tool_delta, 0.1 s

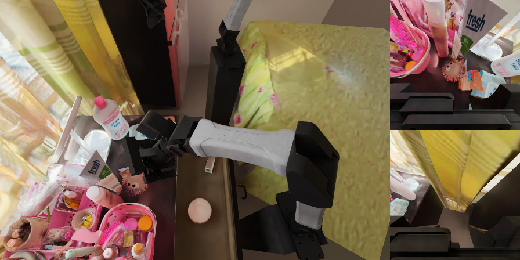R -167 486 729, -71 69 -16, -22 0 98, 74. L -116 630 213, -57 81 -14, -37 -10 92, 74. Camera 714, 0 88 47, 100 0 0

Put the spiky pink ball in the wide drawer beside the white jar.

R500500500500500500500 L520497526503508510500
